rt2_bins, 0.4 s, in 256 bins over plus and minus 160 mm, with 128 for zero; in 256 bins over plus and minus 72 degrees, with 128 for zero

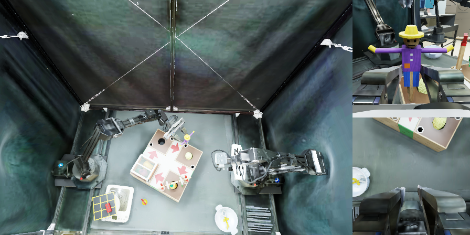R -3 -289 285, 2 22 -98, 100 0 2, 17. L 155 -94 180, -67 -74 -8, -74 67 -3, 25. Camera -220 -21 1244, 43 -1 -90, 3 -100 3

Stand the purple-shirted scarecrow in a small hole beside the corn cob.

0 128 128 128 128 128 128 177 128 128 128 128 128 128 204
